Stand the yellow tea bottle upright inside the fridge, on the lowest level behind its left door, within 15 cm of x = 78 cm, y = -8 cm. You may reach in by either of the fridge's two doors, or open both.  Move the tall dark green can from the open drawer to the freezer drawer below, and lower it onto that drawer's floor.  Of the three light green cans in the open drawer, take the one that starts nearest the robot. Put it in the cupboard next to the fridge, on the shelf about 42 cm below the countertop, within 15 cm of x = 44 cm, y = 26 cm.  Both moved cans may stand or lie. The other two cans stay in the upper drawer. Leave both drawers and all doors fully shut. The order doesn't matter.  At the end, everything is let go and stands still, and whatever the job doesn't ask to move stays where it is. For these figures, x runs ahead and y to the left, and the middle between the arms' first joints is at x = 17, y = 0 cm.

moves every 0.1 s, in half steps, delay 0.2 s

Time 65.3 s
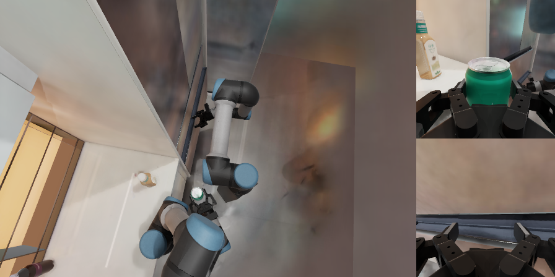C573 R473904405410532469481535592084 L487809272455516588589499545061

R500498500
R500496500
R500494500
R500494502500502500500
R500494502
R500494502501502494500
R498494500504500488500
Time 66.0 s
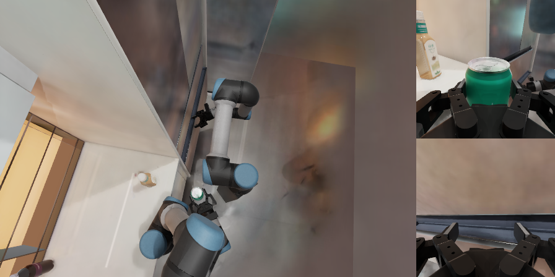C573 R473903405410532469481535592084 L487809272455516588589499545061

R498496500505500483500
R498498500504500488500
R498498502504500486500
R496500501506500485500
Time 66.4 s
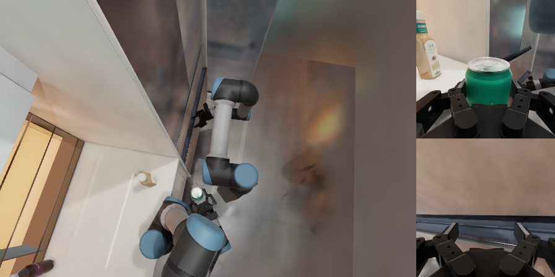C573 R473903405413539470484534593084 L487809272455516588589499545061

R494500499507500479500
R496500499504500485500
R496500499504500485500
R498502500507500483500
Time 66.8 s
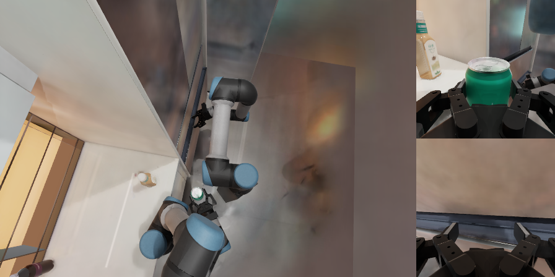C573 R472903405417549472488533594084 L487809272455516588589499545061

R496502499507500479500
R496502499507500483500
R496502499504500485500
R498502500504500486500
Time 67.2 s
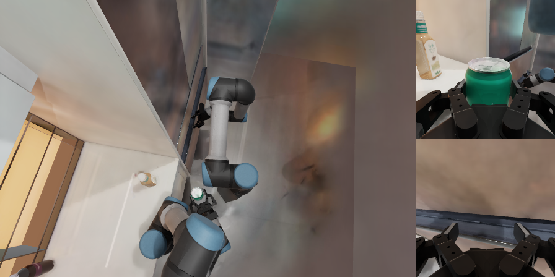C573 R472903405423559474491530595084 L487809272455516588589499545061

R498502500504500485500
R496504499504500486500
R496502499504500488500
R498502502503500492500
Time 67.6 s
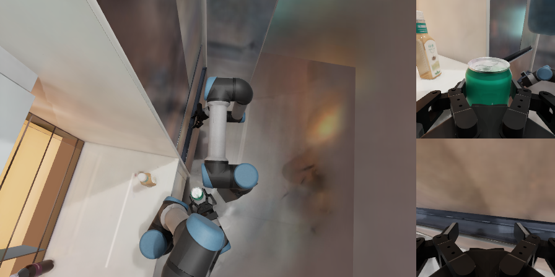C573 R471904404429566476494528596084 L487809272455516588589499545061

R498502500503500492500
R498504500503500492500
R498504500503500492500
hold
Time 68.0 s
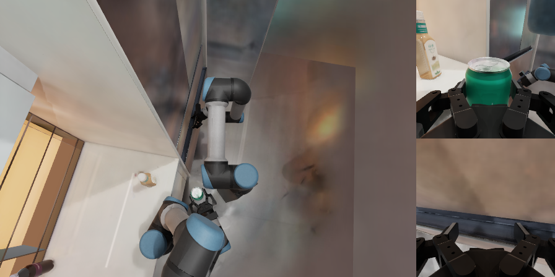C573 R471905404433571478495526596084 L487809272455516588589499545061

R498502500
R498502500
R498504500
R500504500
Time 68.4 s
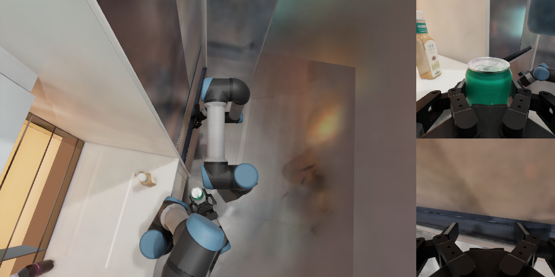C573 R471906404435573478496525597084 L487809272455516588589499545061

R500506498
R499508496
R499508496
R501508496
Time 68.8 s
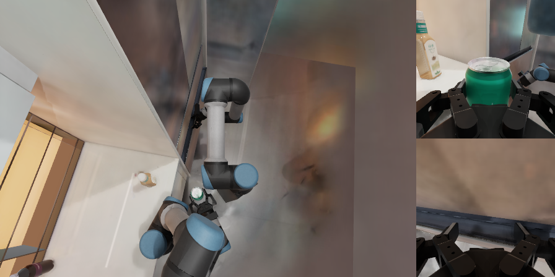C573 R470906405435573479496525597084 L487809272455516588589499545061

R500508498
R501508496
R501508496
R501508496
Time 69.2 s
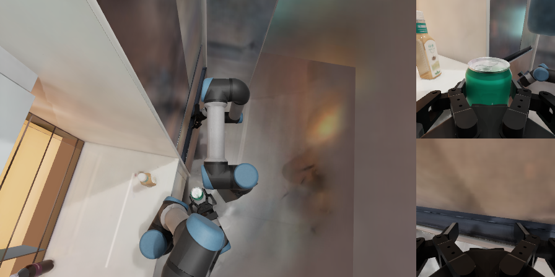C573 R470907405435573479496525597084 L487809272455516588589499545061

R501508496
R501508496
R501508496
R499508496
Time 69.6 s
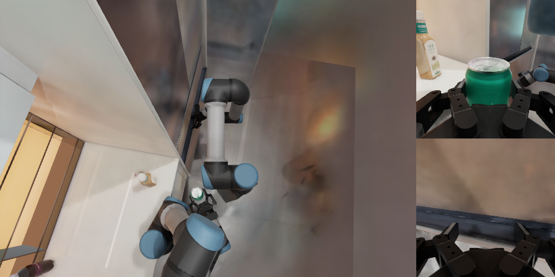C573 R470907405435573479496525597084 L487809272455516588589499545061

R499506496
R501506494
R501506494
R501506494
R500500500
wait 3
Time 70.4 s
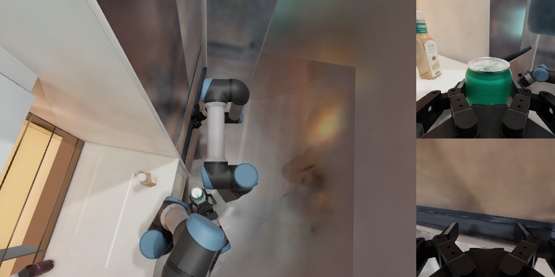C573 R470908405435573479496525597084 L487809272455516588589499545061

hold
R502500498
R503498496
R507498495
R511498496
R516498499
R521498497
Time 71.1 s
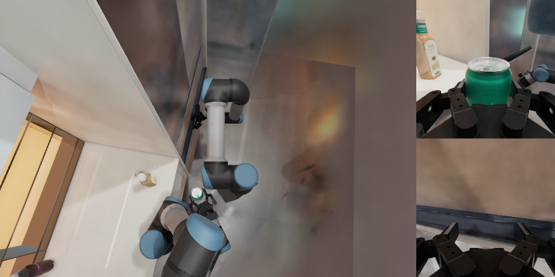C573 R471907404435572478496525597084 L487809272455516588589499545061

R529498497
R537498494
R550498492
R558498491
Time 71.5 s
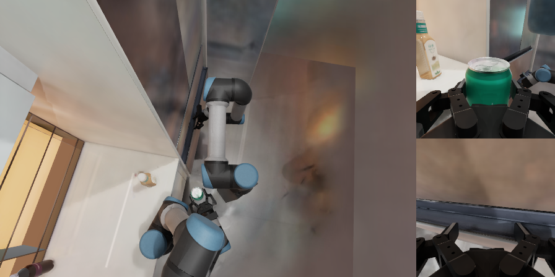C573 R475907404434572478496525597084 L487809272455516588589499545061

R569498489
R575498488
R588498484
R596498483
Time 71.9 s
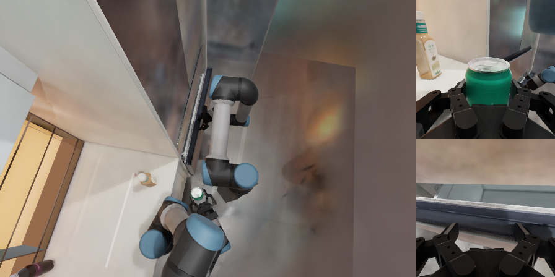C573 R485907402434572478496525597084 L487809272455516588589499545061

R602498482
R602498482
R604498482
R604498482
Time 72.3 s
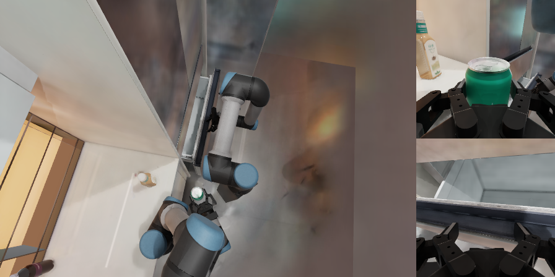C573 R502907398434572478496525597084 L487809272455516588589499545061

R604498482
R604498482
R604498480
R606498481
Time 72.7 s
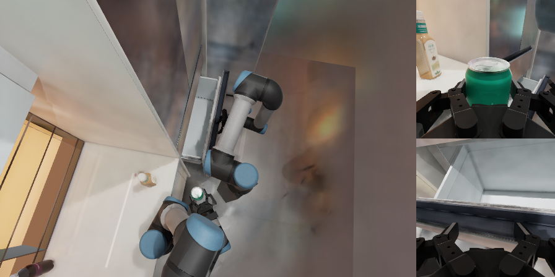C573 R520908395434572478496525597084 L487809272455516588589499545061

R600498482
R594498483
R581498487
R573498489
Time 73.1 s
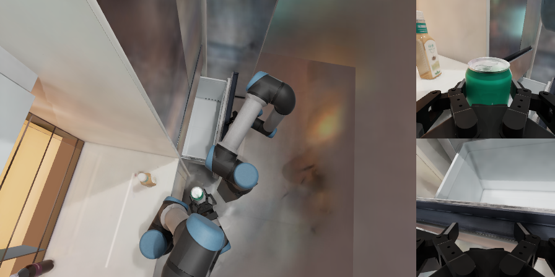C573 R538907391434572478496525597084 L487809272455516588589499545061

R556500491
R548500493
R533498497
R523498498
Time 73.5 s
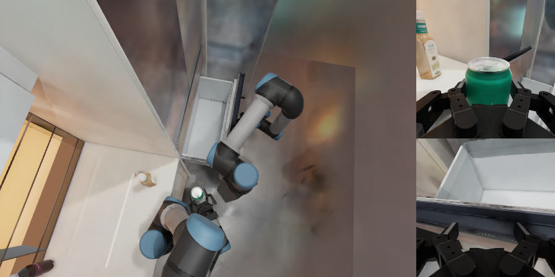C573 R550908389434572478496525597084 L487809272455516588589499545061

R512498500
R508498501
R504498501
R504498503
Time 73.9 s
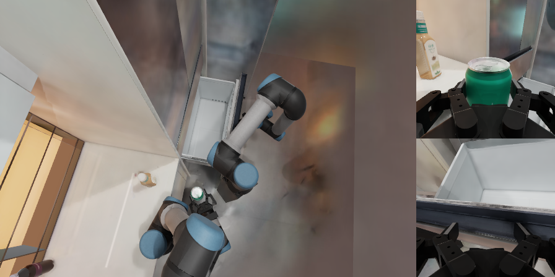C573 R553908388434572478496525597084 L487809272455516588589499545061

R504498503
R504498503
R504498501
R504498501
R502468500
R500438498
R477408464495486505500
R454400432490474513500
R434402404487464520500
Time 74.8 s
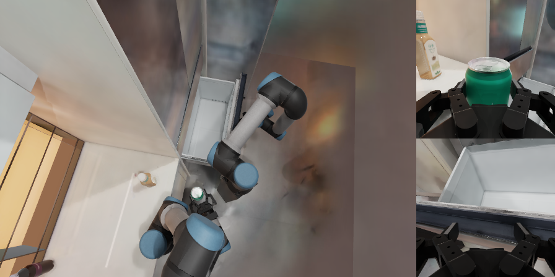C573 R553901387434572477495526596084 L487809272455516588589499545061

R431408400486464522500
R428416393486462524500
R428416391484462524500
R428418391486462526500
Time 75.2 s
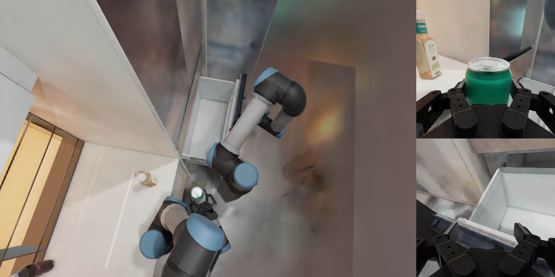C573 R541884370433561458472532591084 L487809272455516588589499545061

R428418391485462528500
R427420389485462530500
R429420389483462532500
R431418390483464532500
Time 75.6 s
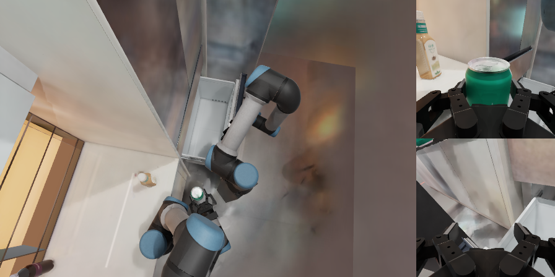C573 R528869350437544437446533577084 L487809272455516588589499545061

R431418390483464532500
R431416388483466532500
R433416388481466533500
R435416388480468535500
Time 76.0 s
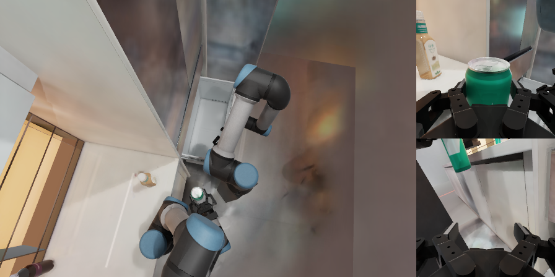C573 R515854329447524419424527558084 L487809272455516588589499545061

R434416390480468535500
R434414390478468535500
R436414391479468533500
R441422397479472529500
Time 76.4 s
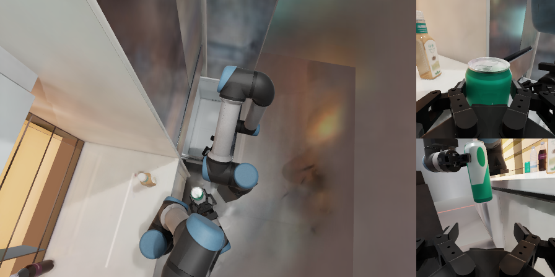C573 R503839309462502408409515538084 L487809272455516588589499545061

R446428406479476527500
R466456444487486516500
R486480475495494507500
hold
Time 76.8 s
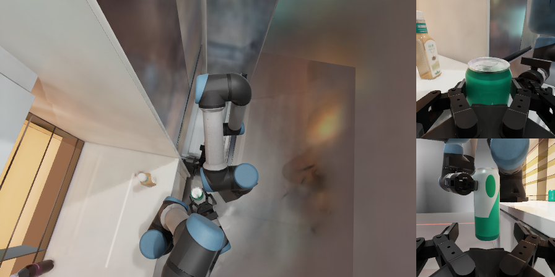C573 R493826291480484403402501520084 L487809272455516588589499545061

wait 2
R495494471
R489488442498500500500
R485484419496500499500
R485486419494500499500
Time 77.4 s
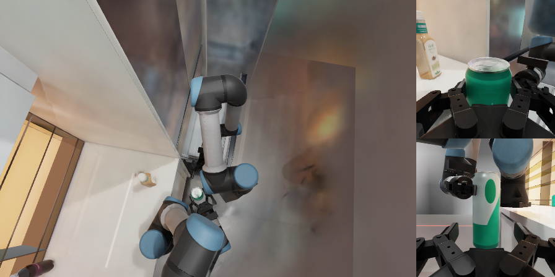C573 R491824287481482403402500519084 L487809272455516588589499545061

R485486419
R485486419494500501500
R490490448496500501460
R496496477498500500460
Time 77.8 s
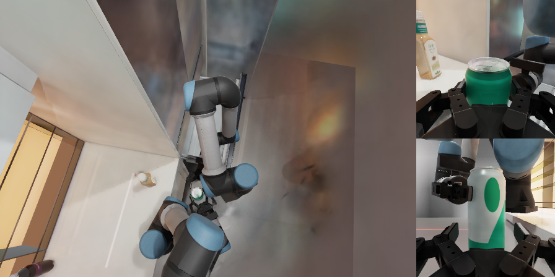C573 R488821272481480404402501519084 L487809272455516588589499545061

R500500500500500500460
R500500500500500500460
R500500500500500500460
R500500500500500500460
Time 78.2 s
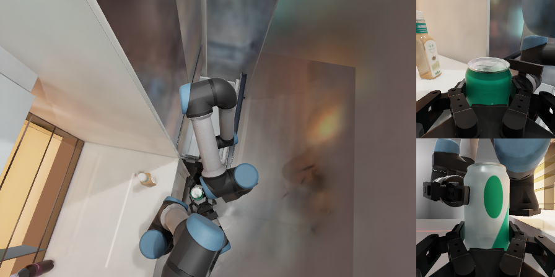C573 R487820267481479404402501519060 L487809272455516588589499545061

R500500498500500500460
hold
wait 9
L500500500500500500525
L500500500500500500525
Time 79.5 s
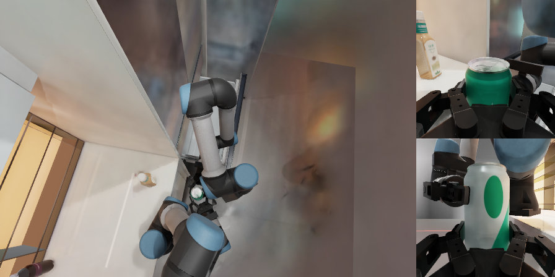C573 R487820267481479404402501519060 L487809272455516588589499545061

L500500500500500500525
L500500500500500500519
L500500500500500500508
hold
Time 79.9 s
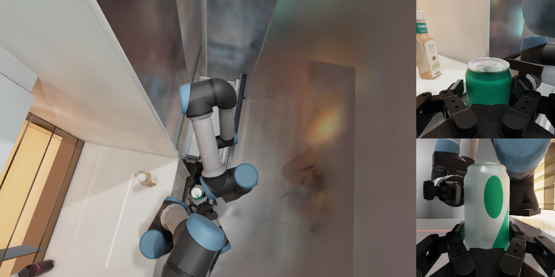C573 R487820267481479404402501519060 L487809272455516588589499545081

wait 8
L523492459
L543484420
R509510546 L527484395490484484500
R520518592 L493490402481466469500
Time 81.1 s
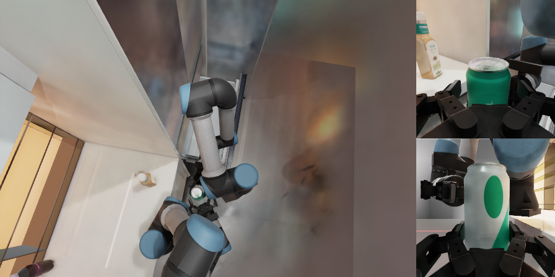C573 R487820267481479404402501519060 L489808268455516588589499545085

R523552625507500497490 L452494421468442448500
R519578624515498494490 L433496437463432441500
R512608617524496490490 L422492457461422439500
R509616611526496490490 L425490464465420442500
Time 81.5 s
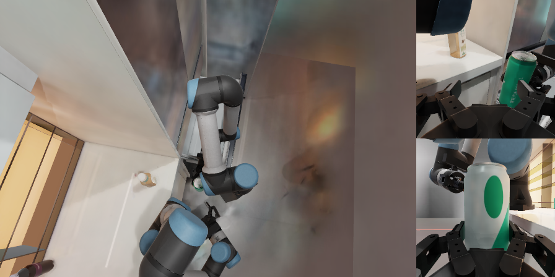C573 R490826283481481404402501519060 L486806252441538572574489566085

R506624604528496488490 L436478484468416444500
R506624602530498489490 L444468497470414445500
R506626602530496487490 L445450526482412447500
R506626602530498487490 L440440543490408448500
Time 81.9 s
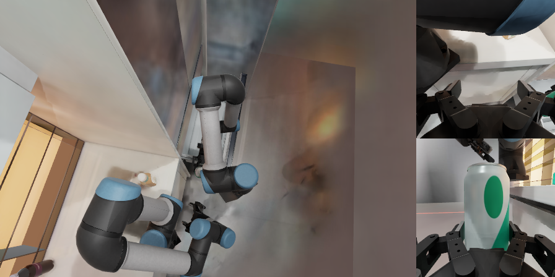C573 R492847302483498402402505517060 L473803247436572526526488596085

R506628602530496487490 L429428562507406457500
R506626600530498487490 L424422569514402462500
R506626602530498487490 L415418574525402472500
R506626602530498489490 L411416577526400476500
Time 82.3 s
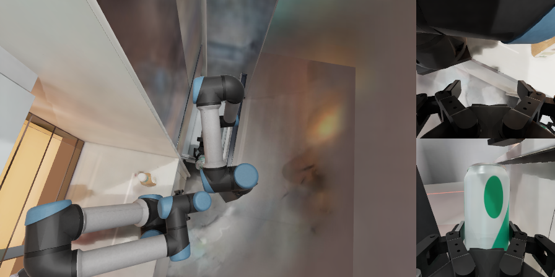C573 R493870321485518403402510516060 L461792255458590492466493594085

R506626604530498489490 L405414576529402480500
R506626604530498487490 L403414578529400480500
R506626602530498487490 L400416579529400482500
R506626602530498487490 L398416581527400482500
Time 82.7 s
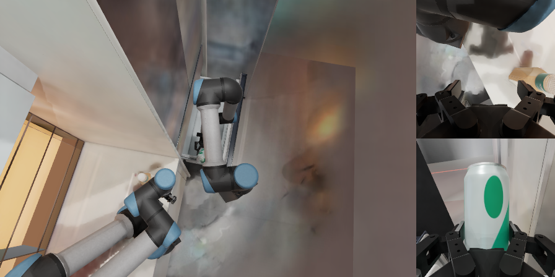C573 R494893339489537408402514517060 L444777268479597488416489553085

R506626602530498487490 L405424576523410481500
R504628602530498487490 L412430571521418481500
R503628594532498487490 L449458542512452488500
R502630589532498487490 L479480519507478497500
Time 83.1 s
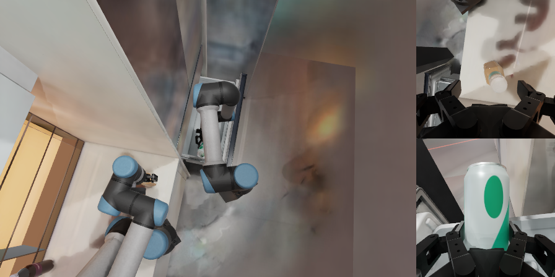C573 R494916357494555417404519519060 L426763282496600496400496494085

R503634583535498485490
R501640581535498485490
R500644575537496484490
R498646575539496484490
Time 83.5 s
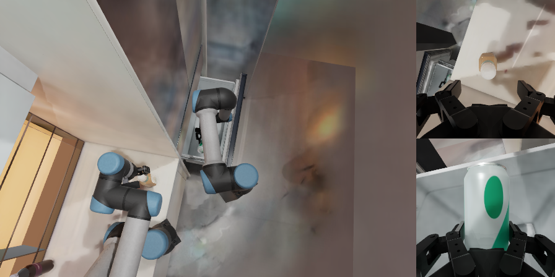C573 R495940372500571430405523522060 L422759286499600500402499478085

R497644570541494482490
R495642570542492480490
R496636566541492482490
R496632562539494484490
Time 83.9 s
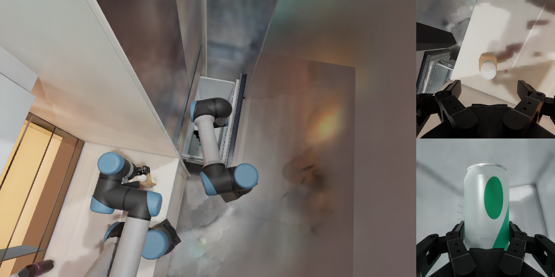C573 R495966384511585449407527525060 L422759286499600500402499478085

R498624552534496489490
R497620546530496491490
R500598524517498495490
R500578512507500497490
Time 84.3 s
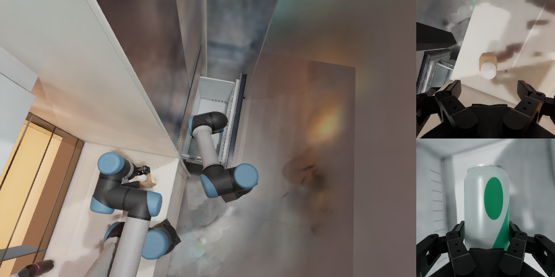C573 R494991394521593470409530528060 L422759286499600500402499478085

R499540504
R499516506
R499496508
R498496510
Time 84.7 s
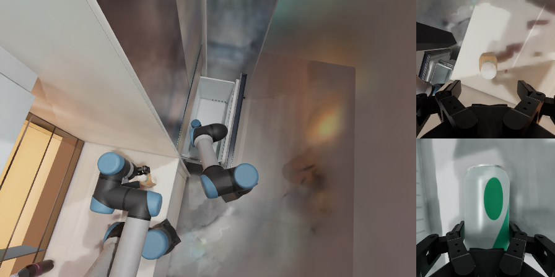C573 R494999395523594474409530529060 L422759286499600500402499478085

R498496514
R497494516
R498496514
R498496512
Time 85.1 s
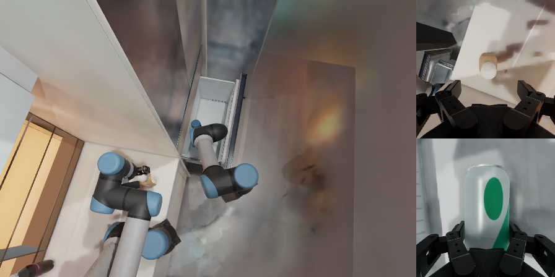C573 R494999395523594474409530529060 L422759286499600501402499478085

R497496516
R498496512
R498496512
R498496510
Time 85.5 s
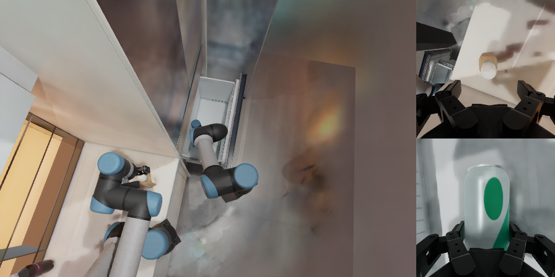C573 R494999395523594474409530529060 L422759286499600501402499478085

R498496512
R498496512
R498494514
R498496512
R498496512
R498494514
R498494514
R498494514
R497494516
R498494514
R497494516
R497494516
R497494518
R497494516
R497494516
R498496514
R497494516
R497494516
R498496514
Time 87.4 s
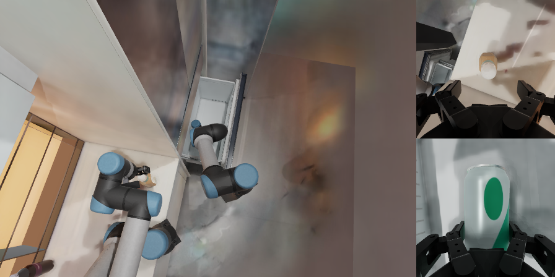C573 R494999394523594474409530529060 L422759286499600501402499478085

R498496514
R498496514
R498496512
R498494514
R498494512
